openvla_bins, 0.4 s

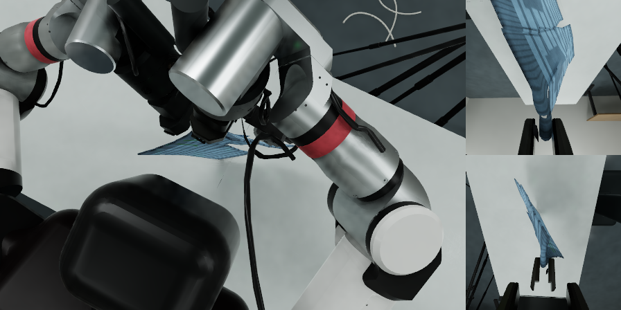R -21 -66 627, 6 24 97, -45 87 -19, 50. L -51 -62 715, 34 36 87, 46 -87 19, 11. Camera 1131, 0 -21 -98

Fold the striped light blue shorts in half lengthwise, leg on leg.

128 128 128 128 128 128 255 128 128 128 128 128 128 0
